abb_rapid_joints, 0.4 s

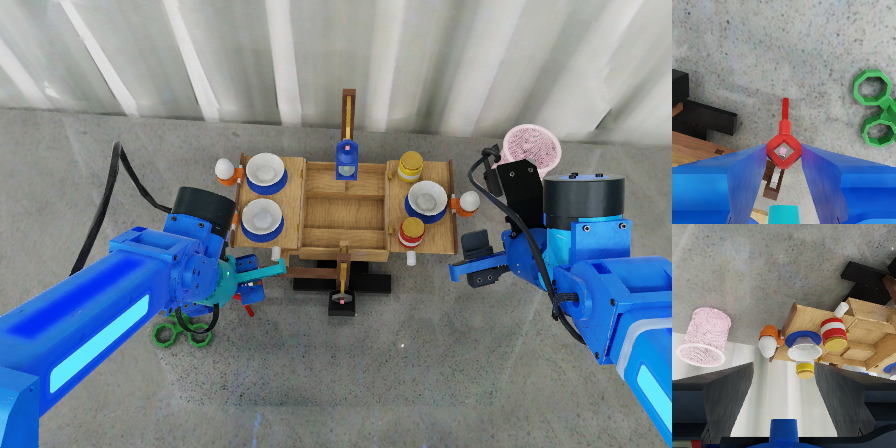R joints 6 92 60 -22 -7 -8, 406 -192 203, 55 15 -82, -26 97 0, 54. L joints -13 113 66 -29 5 -26, 375 134 87, 20 -15 -97, -18 96 -19, 27. Camera 145 4 802, 42 0 -91, 1 -100 1
T_ROB_R: MoveAbsJ [5.8,92.4,60.2,-22.1,-7.2,-8.0], vmax, fine, tool0;
T_ROB_R: g_MoveTo 53.6;
T_ROB_L: MoveAbsJ [-13.4,113.1,65.8,-28.5,5.0,-25.9], vmax, fine, tool0;
T_ROB_L: g_MoveTo 27.0;

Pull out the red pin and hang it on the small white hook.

T_ROB_R: g_MoveTo 54.4;
T_ROB_L: MoveAbsJ [-13.9,113.7,64.6,-24.5,3.6,-24.8], vmax, fine, tool0;
T_ROB_L: g_MoveTo 0.0;
